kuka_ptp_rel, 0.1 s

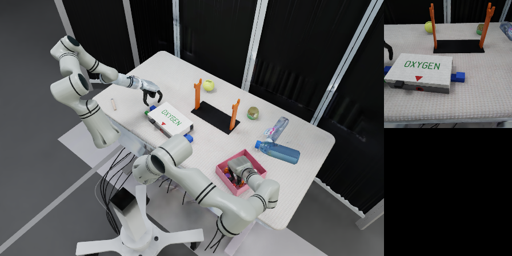R joints -5 -71 66 -81 -32 -53 -115, 266 -338 65, -31 6 -95, 50 86 -12, 24, tips -16 97 108, -32 119 134, -29 87 77, -41 86 60, -60 81 54. L joints -35 -65 -20 -99 -147 -23 -137, 385 262 53, -28 -50 -82, 95 -25 -17, 58, tips 20 86 122, 43 134 141, 36 84 80, 49 85 63, 64 81 53. Camera -328 -574 1150, 50 40 -77, 63 -78 0

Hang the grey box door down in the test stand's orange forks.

R: GRIP(30.0)
L: PTP_REL {A1 0.23, A2 -1.32, A3 0.33, A4 0.47, A5 0.32, A6 -0.75, A7 0.27}
L: GRIP(42.9)
L: SET_thumb({thumb_x -1.0, thumb_y 2.4, thumb_z -2.7})
L: SET_index({index_x -0.2, index_y -6.2, index_z -0.9})
